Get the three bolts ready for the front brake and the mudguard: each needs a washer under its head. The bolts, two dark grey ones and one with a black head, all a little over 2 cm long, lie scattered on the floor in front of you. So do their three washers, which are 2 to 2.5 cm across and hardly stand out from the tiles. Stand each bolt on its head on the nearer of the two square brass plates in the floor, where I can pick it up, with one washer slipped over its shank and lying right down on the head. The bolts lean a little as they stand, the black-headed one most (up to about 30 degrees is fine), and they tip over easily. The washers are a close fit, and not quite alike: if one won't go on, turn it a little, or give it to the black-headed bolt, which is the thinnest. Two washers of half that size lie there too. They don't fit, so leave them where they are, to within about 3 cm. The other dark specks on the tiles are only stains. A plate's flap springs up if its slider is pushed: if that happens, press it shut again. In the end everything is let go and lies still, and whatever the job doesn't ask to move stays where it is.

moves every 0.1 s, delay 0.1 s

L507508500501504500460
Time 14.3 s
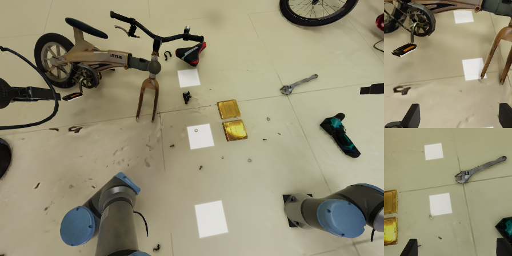C569 R642601322496587549600502504087 L388605314501589546600496505088

L515516500502508501460
L532535500505516501460
L544547500506522500460
L551556499507526499470
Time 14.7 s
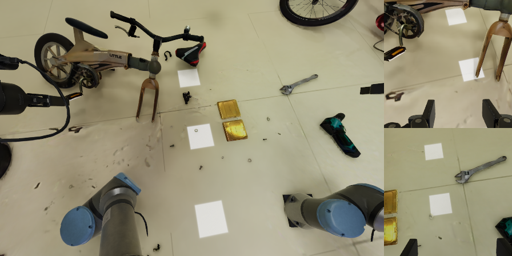C569 R642601322496587549600502504087 L397616314509587549599496488045

L551555499507526499482
L552557499508527499500
L555559499508528498500
L556560499507529497500
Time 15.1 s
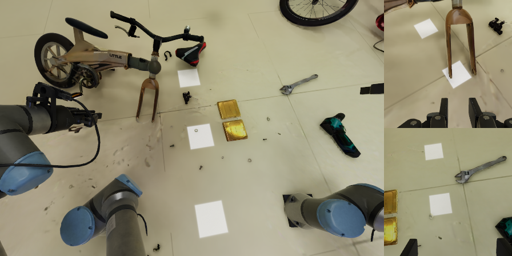C569 R642601322496587549600502504087 L416637313528582551590497456027

L556560498507529496500
L556561498506529496500
L556561498506528495500
L554559498505527495500
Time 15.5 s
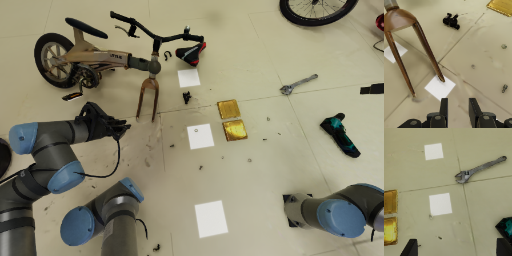C569 R642601322496587549600502504087 L436659313549576543568498426027

L551556498505526494500
L551556498504526494500
L552557497504526494500
L541545497503521495500
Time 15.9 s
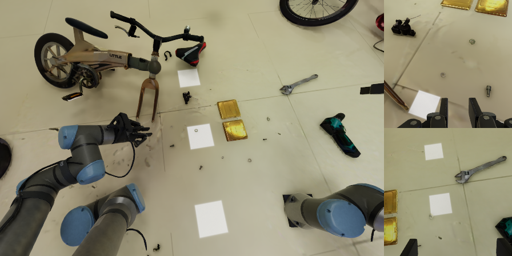C569 R642601322496587549600502504087 L455680312566570528540499408027

L529532498502515496500
L513513500501507498500
L506505501
hold
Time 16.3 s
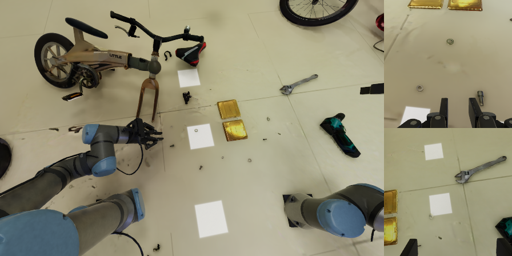C569 R642601322496587549600502504087 L462688311572567520528499404027

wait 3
L496494499499500503500
L491488497498500507500
L478471494496500517500
L469459491494500523500
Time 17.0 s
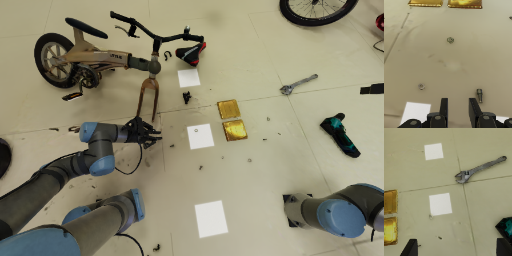C569 R642601322496587549600502504087 L459684310566573518528499404027

L463448490493500528500
L463449489492499528500
L472462492494499522500
L481475495496500514500
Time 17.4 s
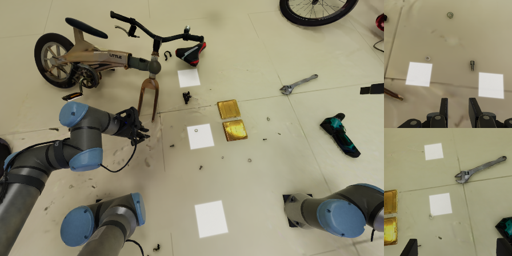C569 R642601322496587549600502504087 L447665307537592511528500404027

L492491498498500506500
L496495499
hold
hold
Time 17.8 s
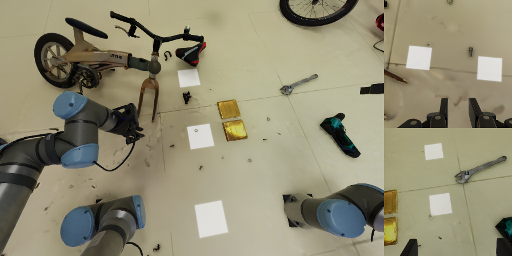C569 R642601322496587549600502504087 L445663306533594509528500404027

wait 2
L504506502501500496500
L508512504502500493500
L519529509505501484500
L526542512506502477500
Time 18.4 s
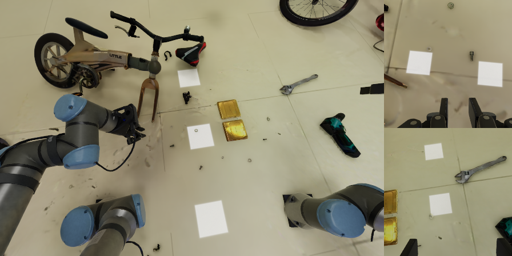C569 R642601322496587549600502504087 L447667308540591512528500404027

L532552515507502472500
L532551515507502471500
L524538511506501479500
L516525507504501486500
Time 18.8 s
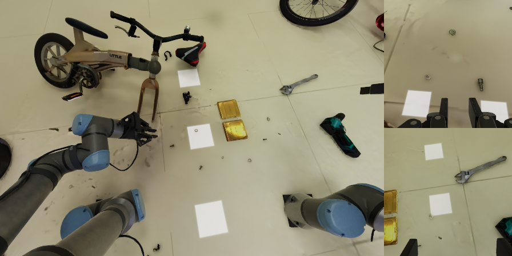C569 R642601322496587549600502504087 L458685313569570518525499403027

L507510503502500495500
L503505501
hold
hold
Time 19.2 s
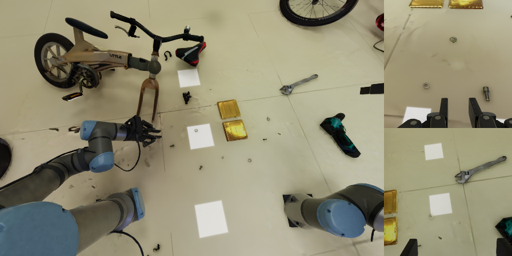C569 R642601322496587549600502504087 L460688314572567519525500403027

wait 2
L496494499499500503500
L491488497498500506500
L478471495496500516500
L470459492494500523500
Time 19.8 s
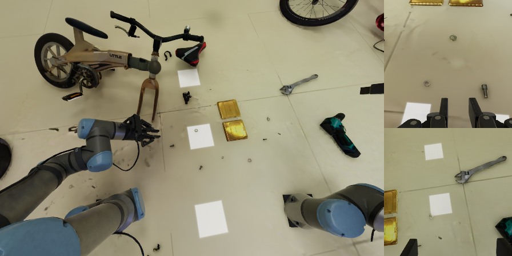C569 R642601322496587549600502504087 L457684313567573517525499403027

L463448491493500529500
L463449490492500528500
L472461493495500521500
L481474495497500514500
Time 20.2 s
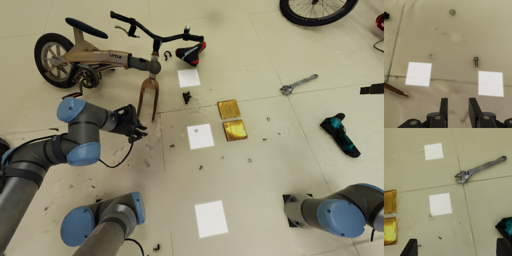C569 R642601322496587549600502504087 L444666310538592510525499403027

L493490498499500506500
L497495499
hold
hold
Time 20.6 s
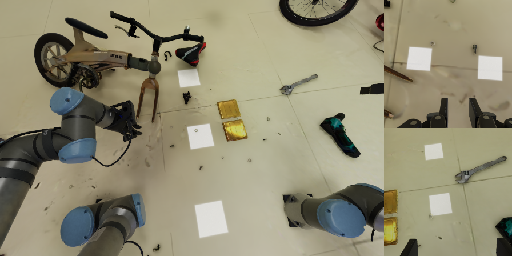C569 R642601322496587549600502504087 L442663309533594509526500403027

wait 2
L507509499501500496500
L513517497502500492500
L527534494504500484500
L536544492505500479500
L545555490506500475500
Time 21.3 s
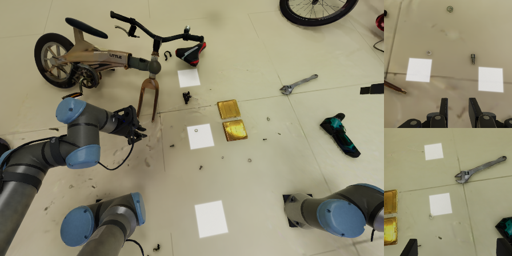C569 R642601322496587549600502504087 L450673307548587513526500403027

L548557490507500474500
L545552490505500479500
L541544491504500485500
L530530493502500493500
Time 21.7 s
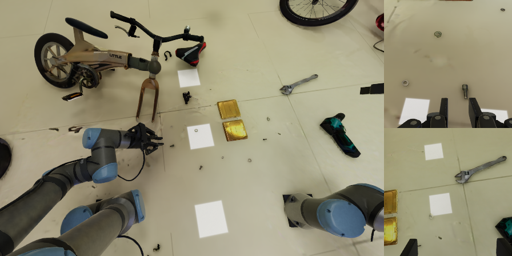C569 R642601322496587549600502504087 L468694303570569519526500403027

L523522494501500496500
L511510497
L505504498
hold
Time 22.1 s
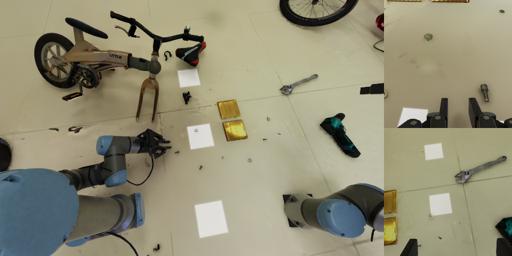C569 R642601322496587549600502504087 L472698302572567519526500403027

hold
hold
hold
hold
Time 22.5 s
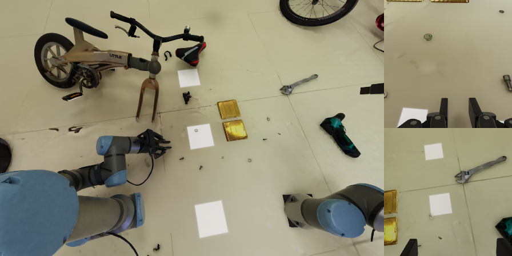C569 R642601322496587549600502504087 L472697302572567519526500403027

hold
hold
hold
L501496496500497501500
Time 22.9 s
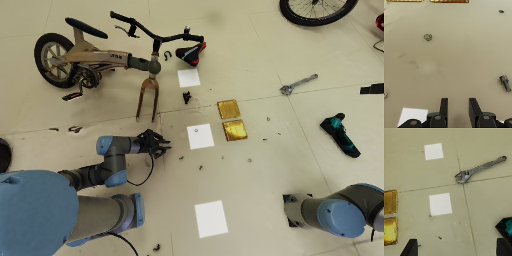C569 R642601322496587549600502504087 L472697302572567519526500403027

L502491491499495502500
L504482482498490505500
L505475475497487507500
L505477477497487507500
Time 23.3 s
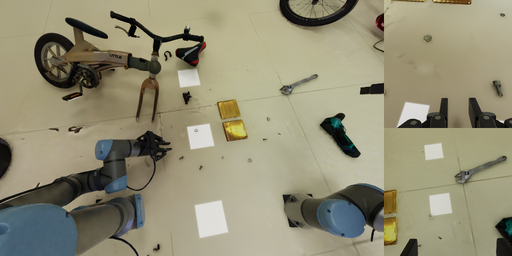C569 R642601322496587549600502504087 L473692297566571525536499407027

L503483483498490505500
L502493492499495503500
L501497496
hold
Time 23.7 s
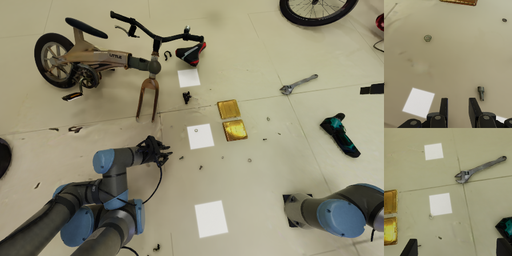C569 R642601322496587549600502504087 L474688292560574529544500410027

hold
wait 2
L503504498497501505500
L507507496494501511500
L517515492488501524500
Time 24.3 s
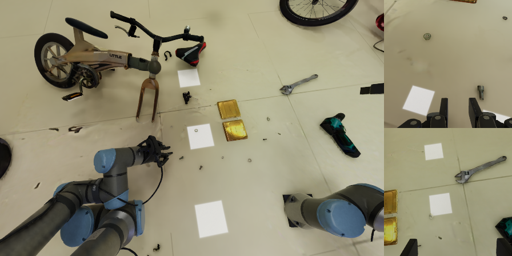C569 R642601322496587549600502504087 L475689292556579526543500410027

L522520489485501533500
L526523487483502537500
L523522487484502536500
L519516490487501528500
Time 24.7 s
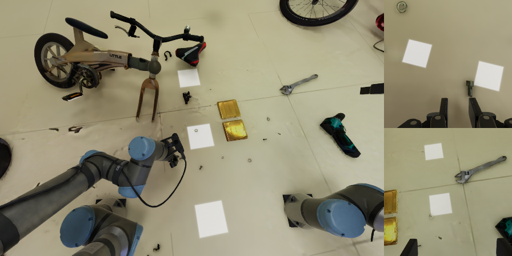C569 R642601322496587549600502504087 L483696288518598508542499409027

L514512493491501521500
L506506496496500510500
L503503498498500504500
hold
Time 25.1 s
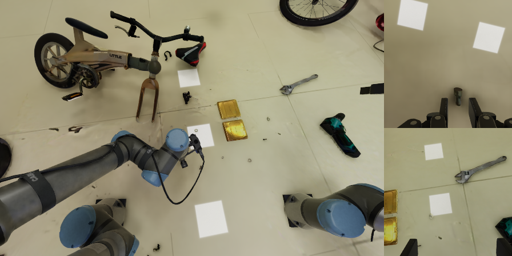C569 R642601322496587549600502504087 L487699286500600500541500409027

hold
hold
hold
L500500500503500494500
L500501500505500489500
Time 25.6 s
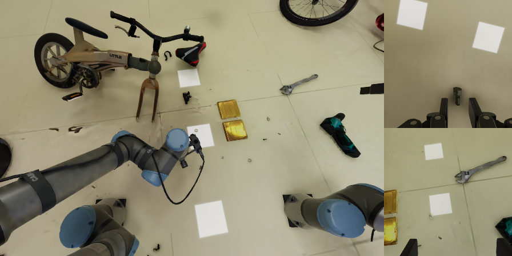C569 R642601322496587549600502504087 L487699286504600501541500409027

L500503500511500476500
L500504500515500467500
L499503499517499462500
L499502499516499464500
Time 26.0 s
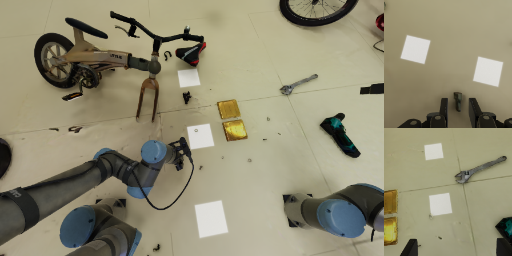C569 R642601322496587549600502504087 L487700286537591517541500409027

L500502499512499473500
L499502499509499480500
L500501499504500490500
L499501499502500496500
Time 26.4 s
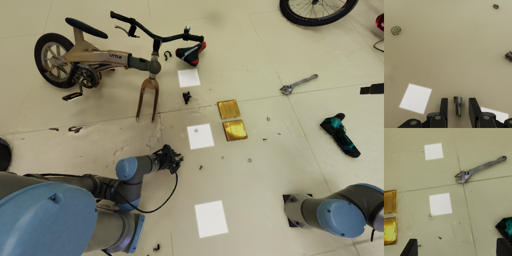C569 R642601322496587549600502504087 L486701286560575528543499410027

hold
hold
hold
hold
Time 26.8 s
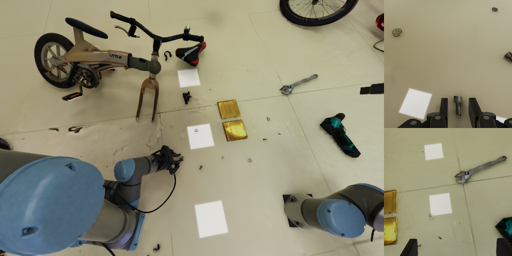C569 R642601322496587549600502504087 L487701286561574528542500409027

L501504500500500500489
L503506500500501500490
L503507500500501500491
L502504501
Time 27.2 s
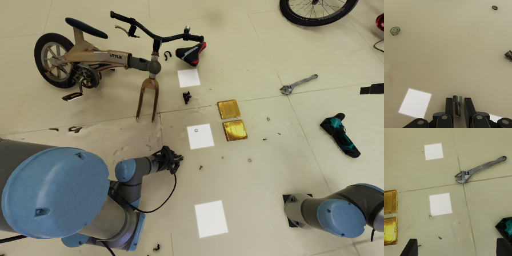C569 R642601322496587549600502504087 L487702286561574528542500409016

L500503501
hold
hold
hold
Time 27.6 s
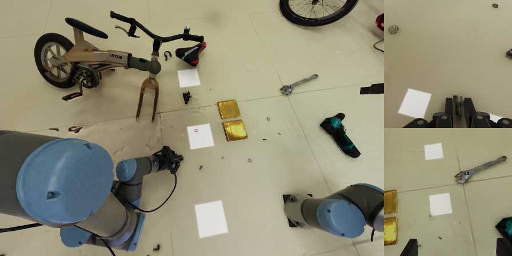C569 R642601322496587549600502504087 L487703286561574528542500409016

hold
hold
hold
hold
L500501500
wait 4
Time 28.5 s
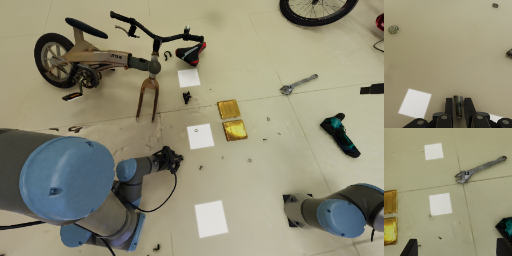C569 R642601322496587549600502504087 L487703287561574528541500409016

hold
hold
hold
L500501500
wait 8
L500501500
hold
hold
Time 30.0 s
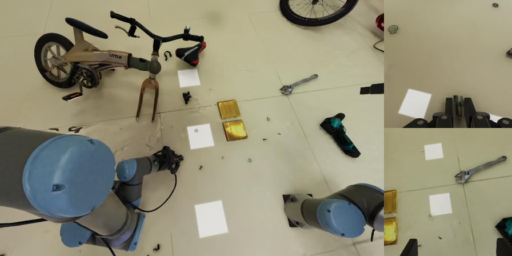C569 R642601322496587549600502504087 L487704287561574528541500409016

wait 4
L500500499
L500499499
hold
hold
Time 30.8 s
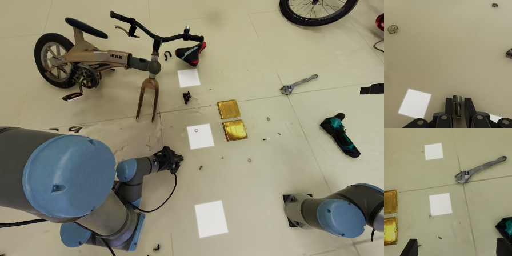C569 R642601322496587549600502504087 L487703286561574528541500409016

L500500500500500500484
L500500500500500500484
L500499500500500500485
L499500500500500500495
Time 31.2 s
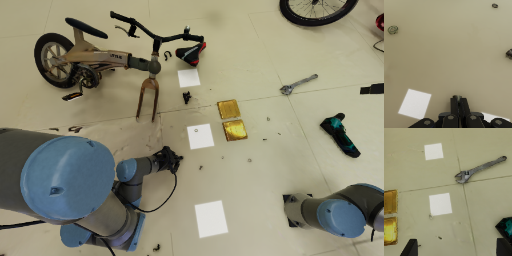C569 R642601322496587549600502504087 L487703286561574528541500409006

L499500500500500500495
L500500501500500500495
L501493501
L502486501499499501495
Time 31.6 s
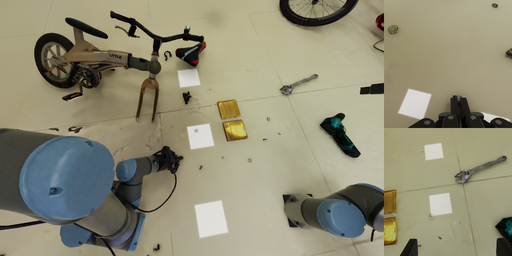C569 R642601322496587549600502504087 L487703286561575527541500409006

L510480505497493506495
L518479510495488510495
L534484517489478517495
L543490521485472522495
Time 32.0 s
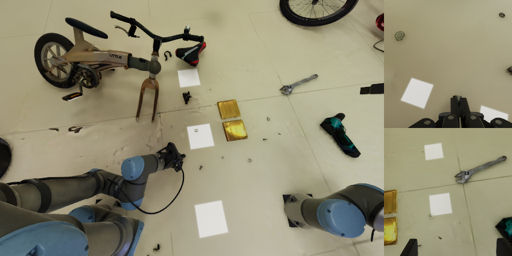C569 R642601322496587549600502504087 L493697289548583529553499415006

L550494522481469523495
L547496521480470521495
L548497521476469518495
L551497522474468517495
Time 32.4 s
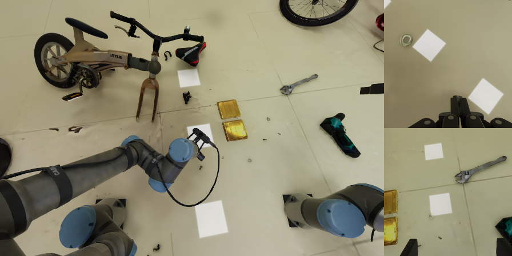C569 R642601322496587549600502504087 L511695297513598517582499443006

L550496521473468514495
L548497519473469511495
L549497519471469508495
L552497521469468505495
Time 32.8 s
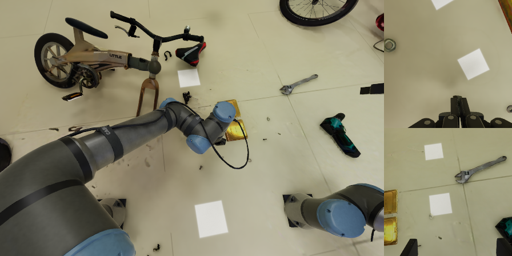C569 R642601322496587549600502504087 L529693305497599484598500480006

L552496522469468502495
L551496521470469499495
L552496521470469496495
L554496522470468493495
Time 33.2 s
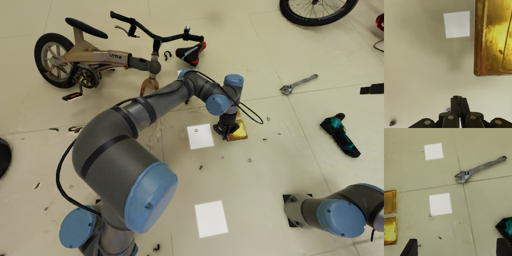C569 R642601322496587549600502504087 L548691312511585448598500520006

L550499522474471491495
L544503520478475491495
L532515515486484493495
L524525511492490496495
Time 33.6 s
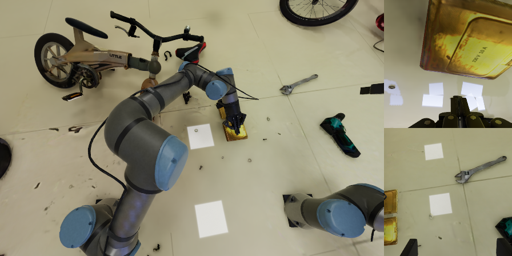C569 R642601322496587549600502504087 L565692319538565434587500550006

L513527507497497498495
L508521505
L503512502
L502507501
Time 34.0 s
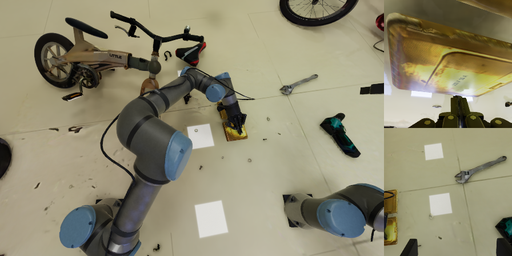C569 R642601322496587549600502504087 L568700321541562433585500552006

L501503501
L500502500
hold
hold
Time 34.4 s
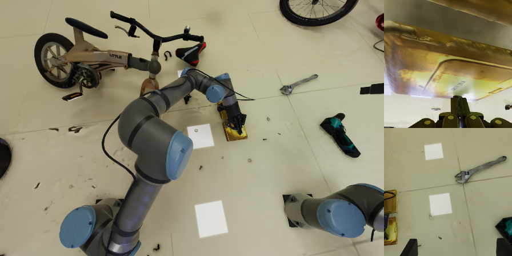C569 R642601322496587549600502504087 L568700321541562433585500552005

hold
hold
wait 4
L499502500500500501515
L499502500501500501515
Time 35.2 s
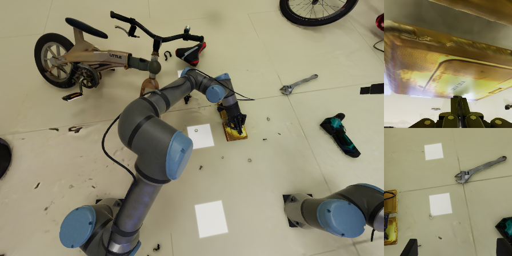C569 R642601322496587549600502504087 L568700321541562433585500552005

L499502500501500501515
hold
L498494505
L496491508
